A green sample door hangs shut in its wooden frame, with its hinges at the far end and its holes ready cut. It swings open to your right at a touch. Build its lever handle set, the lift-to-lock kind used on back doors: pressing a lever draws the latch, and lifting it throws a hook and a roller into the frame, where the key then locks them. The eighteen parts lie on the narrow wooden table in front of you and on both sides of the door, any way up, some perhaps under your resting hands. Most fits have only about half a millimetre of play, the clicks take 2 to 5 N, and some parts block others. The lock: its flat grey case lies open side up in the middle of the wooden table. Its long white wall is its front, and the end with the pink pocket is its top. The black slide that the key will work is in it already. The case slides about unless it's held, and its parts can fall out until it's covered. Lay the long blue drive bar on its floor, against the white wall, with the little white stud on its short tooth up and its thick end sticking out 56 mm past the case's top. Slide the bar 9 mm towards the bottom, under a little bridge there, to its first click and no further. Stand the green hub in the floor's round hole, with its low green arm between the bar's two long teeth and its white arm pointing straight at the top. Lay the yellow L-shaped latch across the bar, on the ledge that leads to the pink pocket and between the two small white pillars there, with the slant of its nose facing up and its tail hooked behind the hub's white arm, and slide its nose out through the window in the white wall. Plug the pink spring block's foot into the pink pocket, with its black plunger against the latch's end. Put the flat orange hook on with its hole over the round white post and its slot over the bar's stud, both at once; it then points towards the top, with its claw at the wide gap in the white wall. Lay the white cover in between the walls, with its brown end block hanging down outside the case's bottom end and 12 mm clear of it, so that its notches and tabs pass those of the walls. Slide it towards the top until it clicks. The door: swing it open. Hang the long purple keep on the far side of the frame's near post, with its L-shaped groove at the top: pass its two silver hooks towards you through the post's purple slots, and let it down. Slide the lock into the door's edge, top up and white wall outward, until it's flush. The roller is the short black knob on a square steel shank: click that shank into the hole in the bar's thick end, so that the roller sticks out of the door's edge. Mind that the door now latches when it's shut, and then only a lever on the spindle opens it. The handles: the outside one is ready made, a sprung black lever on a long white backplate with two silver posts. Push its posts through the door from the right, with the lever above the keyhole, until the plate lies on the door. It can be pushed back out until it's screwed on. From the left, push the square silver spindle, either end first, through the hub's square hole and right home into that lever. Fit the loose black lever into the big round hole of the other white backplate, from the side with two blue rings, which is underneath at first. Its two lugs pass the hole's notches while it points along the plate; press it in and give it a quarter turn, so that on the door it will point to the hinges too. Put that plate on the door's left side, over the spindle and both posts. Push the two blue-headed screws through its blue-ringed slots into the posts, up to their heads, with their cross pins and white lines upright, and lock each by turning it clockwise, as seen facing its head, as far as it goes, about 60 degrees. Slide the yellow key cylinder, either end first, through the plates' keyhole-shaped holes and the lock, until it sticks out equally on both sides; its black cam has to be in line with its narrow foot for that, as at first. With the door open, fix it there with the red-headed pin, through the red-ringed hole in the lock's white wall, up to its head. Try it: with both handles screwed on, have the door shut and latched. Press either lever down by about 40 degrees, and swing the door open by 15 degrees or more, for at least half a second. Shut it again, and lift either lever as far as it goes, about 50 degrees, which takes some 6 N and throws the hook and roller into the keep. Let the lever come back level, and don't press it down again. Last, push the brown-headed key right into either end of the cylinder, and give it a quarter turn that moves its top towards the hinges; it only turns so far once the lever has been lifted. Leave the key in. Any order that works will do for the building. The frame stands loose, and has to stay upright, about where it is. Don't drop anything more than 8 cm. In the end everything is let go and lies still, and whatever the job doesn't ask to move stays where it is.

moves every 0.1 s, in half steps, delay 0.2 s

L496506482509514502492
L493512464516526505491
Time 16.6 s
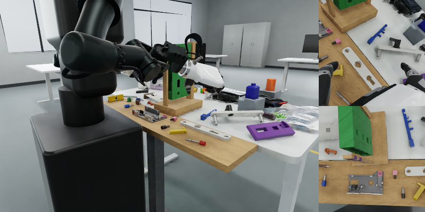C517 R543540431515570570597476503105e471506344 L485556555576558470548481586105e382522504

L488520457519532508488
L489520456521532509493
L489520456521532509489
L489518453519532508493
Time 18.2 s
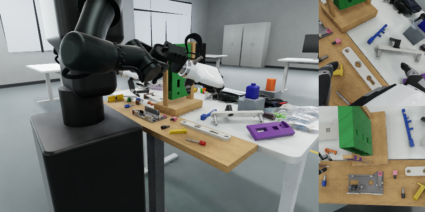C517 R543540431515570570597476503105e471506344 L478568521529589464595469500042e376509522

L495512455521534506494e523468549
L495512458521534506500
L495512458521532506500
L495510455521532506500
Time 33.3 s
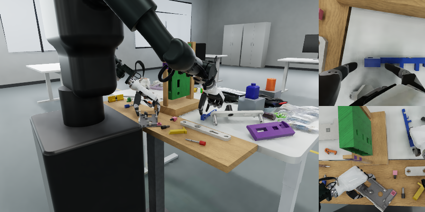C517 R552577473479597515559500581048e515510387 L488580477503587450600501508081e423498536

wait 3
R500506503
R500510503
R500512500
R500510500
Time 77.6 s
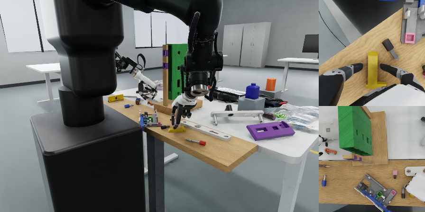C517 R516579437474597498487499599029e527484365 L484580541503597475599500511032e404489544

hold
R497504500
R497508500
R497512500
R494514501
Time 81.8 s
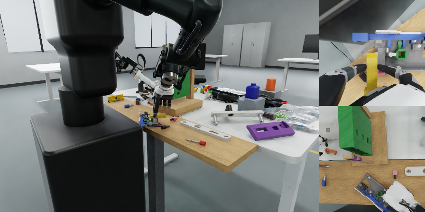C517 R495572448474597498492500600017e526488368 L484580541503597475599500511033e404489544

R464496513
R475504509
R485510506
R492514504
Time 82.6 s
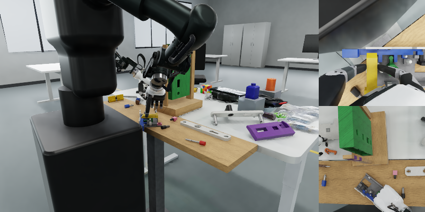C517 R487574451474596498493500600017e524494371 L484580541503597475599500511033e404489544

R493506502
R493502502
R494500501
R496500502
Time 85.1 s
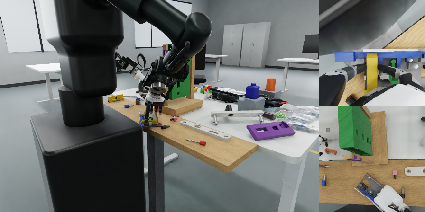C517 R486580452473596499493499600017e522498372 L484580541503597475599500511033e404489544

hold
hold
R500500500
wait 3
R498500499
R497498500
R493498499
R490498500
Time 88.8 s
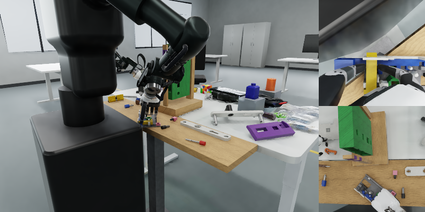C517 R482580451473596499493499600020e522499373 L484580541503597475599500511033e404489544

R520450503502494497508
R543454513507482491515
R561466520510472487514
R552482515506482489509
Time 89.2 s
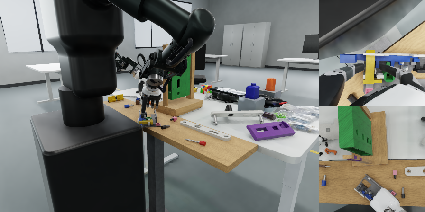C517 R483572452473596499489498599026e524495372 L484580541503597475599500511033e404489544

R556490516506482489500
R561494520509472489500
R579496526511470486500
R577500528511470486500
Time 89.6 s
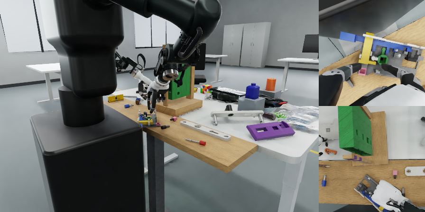C517 R493569456479598501471493596034e528489374 L484580541503597475599500511033e404489544

R572508529511470486500
R561514525510474487500
R542514518506480492500
R530518514504486495500
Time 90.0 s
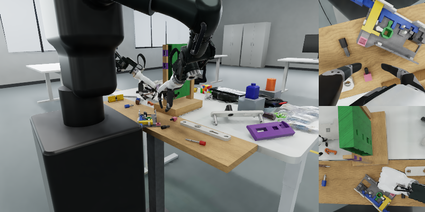C517 R508569461487599505451490586034e531486380 L484580541503597475599500511033e404489544

R524522511504488495500
R518522509504490495500e504496537
R512516507502492497500e507490536
R519504515504492495500
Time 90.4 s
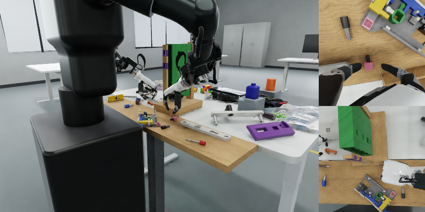C517 R514573463490599507442489581034e531488386 L484580541503597475599500511033e404489544

R514506508502494497500
R508510503501496498500
R506510502501496498500
R507510501500494497500e501496521
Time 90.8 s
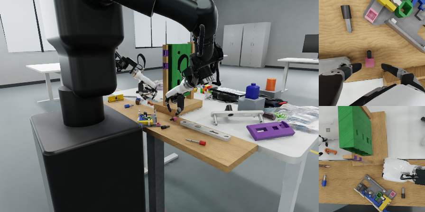C517 R517575465492599508438488578034e532487391 L484580541503597475599500511033e404489544

R506510499e501494521
R508502509
R502502504
hold
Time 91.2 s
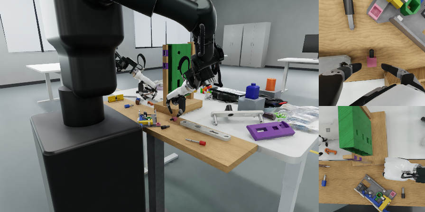C517 R518577465493599508436489576034e532487394 L484580541503597475599500511033e404489544

hold
hold
R498506499
R498510499
R498514499
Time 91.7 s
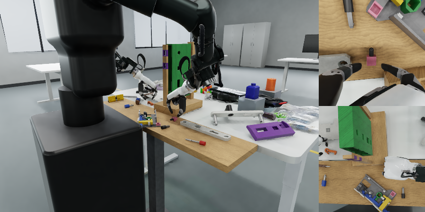C517 R518577465493599508436489576034e531487395 L484580541503597475599500511033e404489544

R498510499
R497510498
R498512496
R498516496500498500500
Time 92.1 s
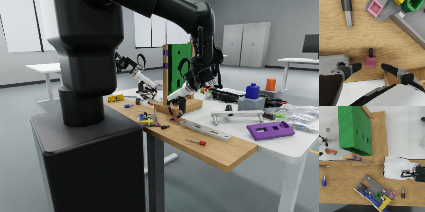C517 R518579465493599508436489576034e531488395 L484580541503597475599500511033e404489544

R498512499
R498512499
R498512499
R497510498
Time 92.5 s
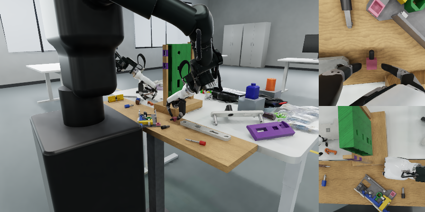C517 R518581465493599509435489575034e530490396 L484580541503597475599500511033e404489544

R497506498
R500504497
hold
hold
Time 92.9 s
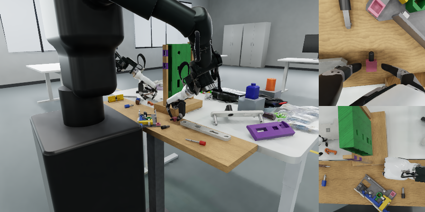C517 R518582465493599509435489575034e530491397 L484580541503597475599500511033e404489544

hold
R500502497500500500463
R500500500500500500463
R500500500500500500488
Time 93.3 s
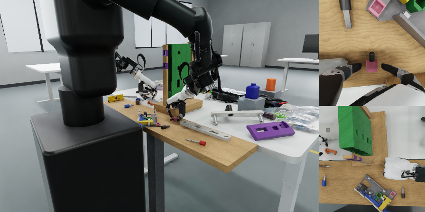C517 R518582465493599508435489575026e530491397 L484580541503597475599500511033e404489544

R500500500500500500488
R500500500500500500488
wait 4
R495472496500504500490
R491446493500508500490
R484452482500522500490
R477474474501534498490
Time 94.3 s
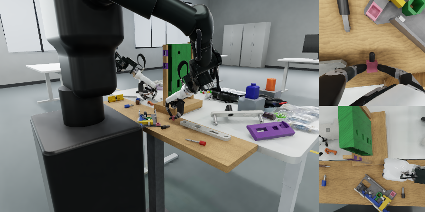C517 R516579465492599508437489577017e530489394 L484580541503597475599500511033e404489544

R464488464500536500490
R461492462499538502490
R460492463499538502490
R457494464498538503490
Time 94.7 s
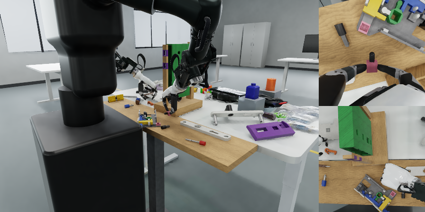C517 R511574461496599511456489589017e532484384 L484580541503597475599500511033e404489544

R460496466498534503490e491508473
R464498472499528502490e491510483
R472496481502524501490
R480506487500514503490
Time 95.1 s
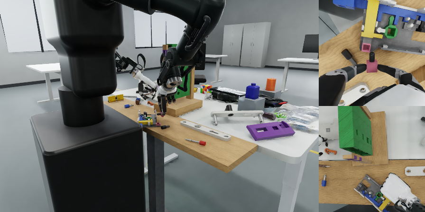C517 R504573455498599510480489597017e530485376 L484580541503597475599500511033e404489544

R487516490499506502490
R495516496
R494514498500502500490
R496512499500504500490
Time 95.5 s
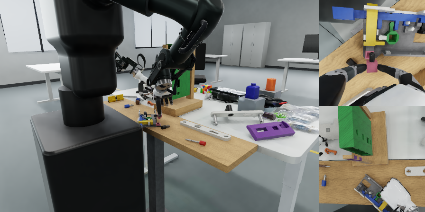C517 R501574452499599511489489599017e529488375 L484580541503597475599500511034e404489544

R494510498
R494510498500502503490
R496508499
R497504500
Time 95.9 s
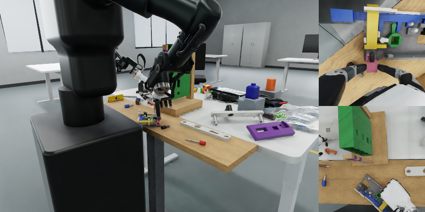C517 R500576452499599511490489599017e528490375 L484580541503597475599500511034e404489544

hold
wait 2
R500504500500502500490
R502510501502504501490
R499510502
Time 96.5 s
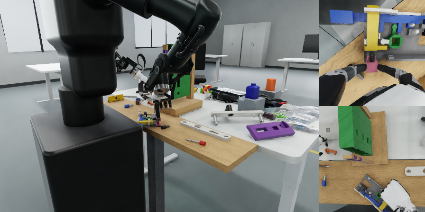C517 R500577452498599511491489599017e528491375 L484580541503597475599500511034e404489544

R497506500
hold
hold
hold
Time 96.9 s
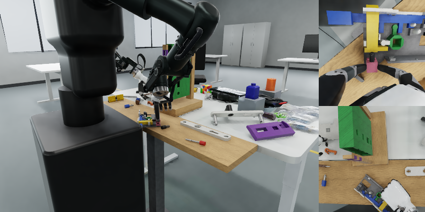C517 R499579452498599511493489599017e527492375 L484580541503597475599500511034e404489544

hold
R500502500
R500504500
R500506500
R500506500
R500506500
R498506499
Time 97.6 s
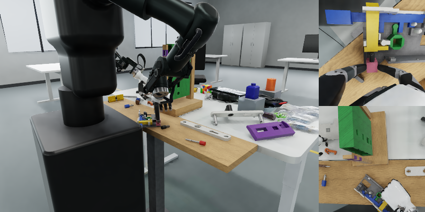C517 R500580452498599511493488599017e527492375 L484580541503597475599500511034e404489544

R498506499
R498506499
R498504499
R498504499
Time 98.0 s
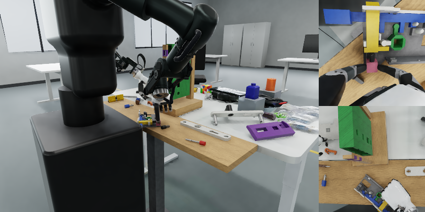C517 R500581452498599512493488599017e526493376 L484580541503597475599500511034e404489544

R498506499
R500506497
R498504496
R500500500
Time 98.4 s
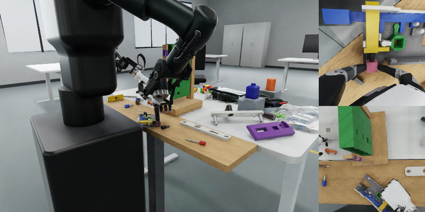C517 R500581452498599512493488599017e526493376 L484580541503597475599500511034e404489544

hold
hold
hold
hold
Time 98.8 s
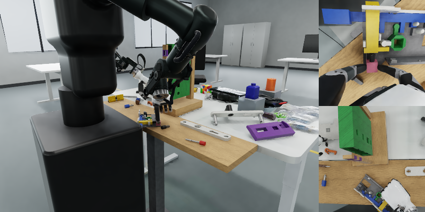C517 R500581452498599512493488599017e526493376 L484580541503597475599500511034e404489544

R500500500500500500514
R500500500502500501514
R500500500502500501512
R501500498500500500505
hold
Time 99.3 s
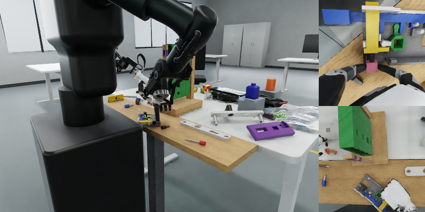C517 R499581453498599512493488599019e526493376 L484580541503597475599500511034e404489544

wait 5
L498504499
L498510499
L498514499500498500500
L500516497
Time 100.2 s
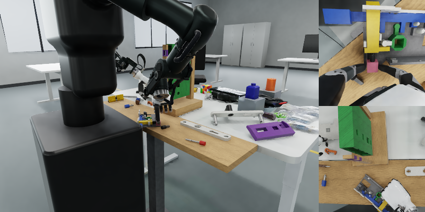C517 R500581452498599512493488599020e526493376 L484580541503597475599500511034e404490544

L498512499
L498510499
L498512499
L500514497
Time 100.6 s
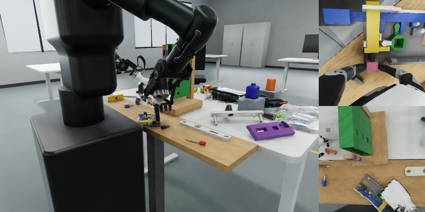C517 R500581452498599512493488599020e526493376 L484582541503597475599500512034e405491543

L498512499
L498508499
hold
hold
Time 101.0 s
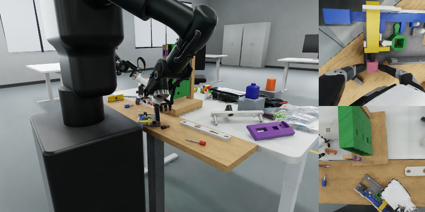C517 R500581452498599512493488599020e526493376 L484584541503597475599500512034e405493543

hold
hold
L500500500499500502464
L500500500499500502464
L502498501500500500487
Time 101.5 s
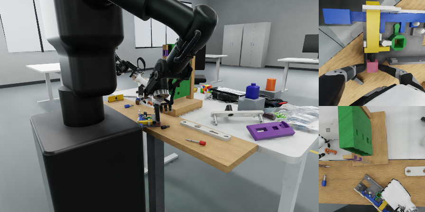C517 R500581452498599512493488599020e526493376 L484585541503597475599500512026e405493543

L502498501500500500486
L502498501500500500486
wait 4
R500490500 L499470494
R500478500 L499440492499502502490
R503484500 L504454495
R511478499501504498500 L500468474498508499490
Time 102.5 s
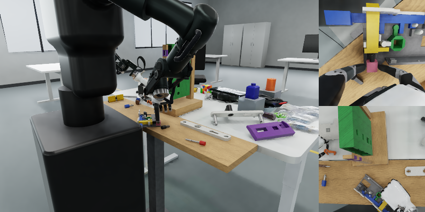C517 R499580452497599512492488599020e527493375 L483581540501597474599502512019e404491544

R515468497 L488472447497514500490
R518462496501504498500 L488466437497518500490
R540466488504510498500 L488472437500522500490
R560468479504516498500 L487476436501524498490
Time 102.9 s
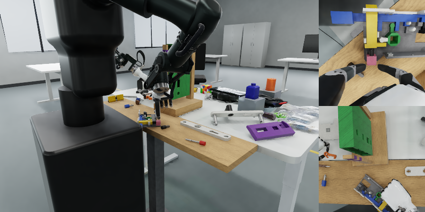C517 R500574452498599513494487599020e528489373 L482574533500596472600502505019e402486546

R569472470504518498500 L485478432501524498490
R569470473505518497500 L485482432500524500490
R571472472505520497500 L488484432497524500490
R568472472504518498500e488470457 L488486432496524502490
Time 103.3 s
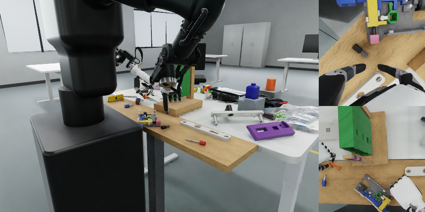C517 R511568448500599516503484599020e528483367 L480569520495596473599502488019e401483546

R542484482501510498500e489484471 L489490427495524503490
R512500484 L488492424495526503490
R499504494 L489494430495524503490
L490496431495524503490
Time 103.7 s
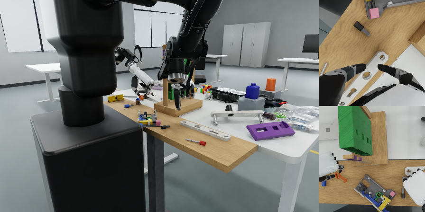C517 R521563445503598519512481597020e527478361 L477567506489595472596503472019e403483547

L491500427496526505490
L492500433496524505490
L502504433498524503490
L510510432500526500490
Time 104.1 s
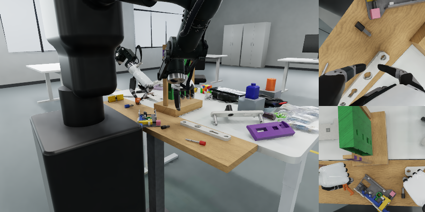C517 R521564444503598519512481597020e527478361 L475567492480594471590505456019e409485546

L512512436500524500490
L525516449504518495490
L535518462507514491490
L533516468506510489490
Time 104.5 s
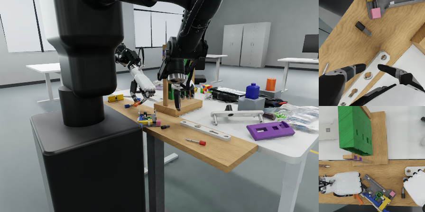C517 R521564444503598519512481597020e527478361 L477569479476594475581505442019e418489542

L528514474505508491490
L520510480505506494490e528504487
L513514490e520502490
L507516498
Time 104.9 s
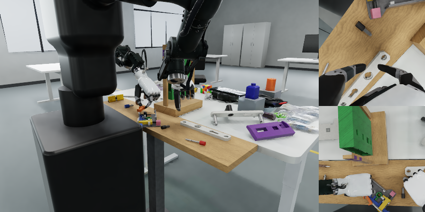C517 R521564444503598519512481597020e527478361 L483572473480596480577503436019e425492538

L503518500
L500516497
L498514496
L498514496500500497490
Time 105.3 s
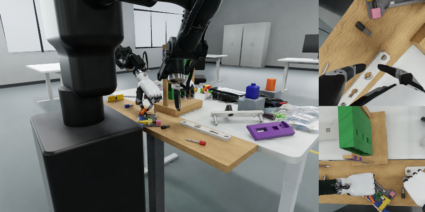C517 R521564444503598519512481597020e527478361 L484574472481596481576503436019e428493537

L498514496
L498512499
L500508500
L498504499
